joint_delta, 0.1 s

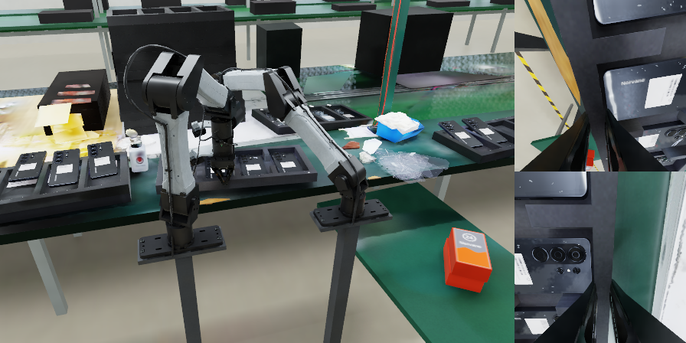R joints 33 146 134 -76 -6 -53, 410 55 45, -3 11 -99, 100 -7 -4, 20. L joints -35 91 55 -53 0 -112, 213 80 51, 1 -1 -100, 97 -23 1, 23. Camera -754 239 646, 83 -22 -50, -26 -97 0

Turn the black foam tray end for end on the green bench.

R502499469550488456480 L500530473555521445477
